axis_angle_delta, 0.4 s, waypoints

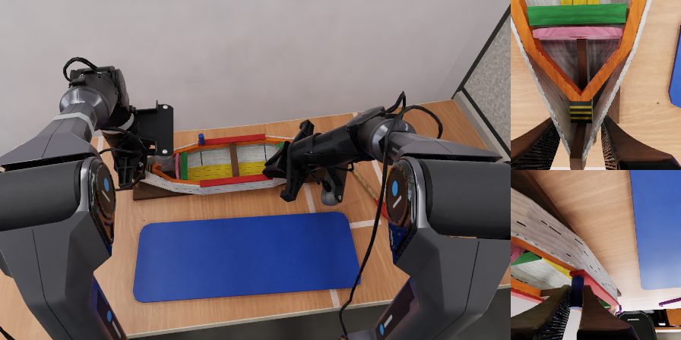R 345 -72 85, 26 62 -74, -92 39 0, 10. L 396 183 69, 7 1 -100, -100 1 -7, 34. Camera -31 6 646, 56 -7 -83, -12 -99 0

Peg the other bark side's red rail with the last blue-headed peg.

right position: 0.0 0.0 0.0; gripper: 2.8
left position: -0.1 0.0 -0.2; rotation: -0.26 0.84 0.48 0.4; gripper: 3.0
